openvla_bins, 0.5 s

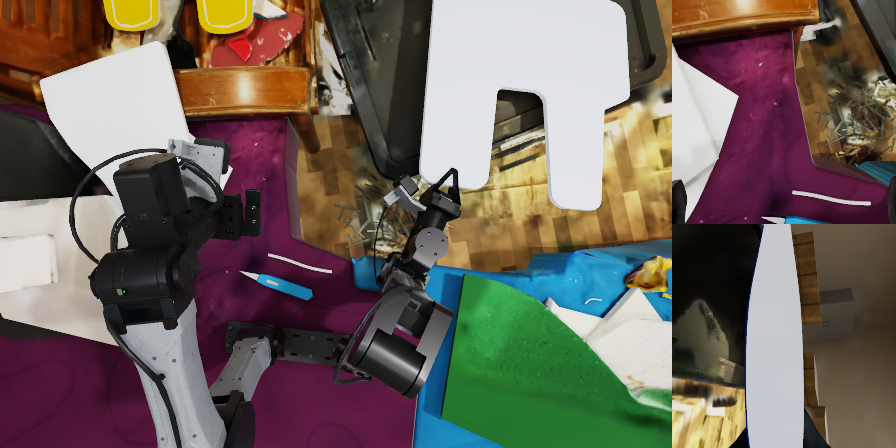R 229 -97 806, 42 -89 19, 15 -14 -98, 10. L -171 -47 612, 9 -41 91, 99 10 -5, 98. Camera 916, -5 -7 -100

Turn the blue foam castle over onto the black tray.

126 129 137 120 135 129 0 128 128 128 128 128 128 255
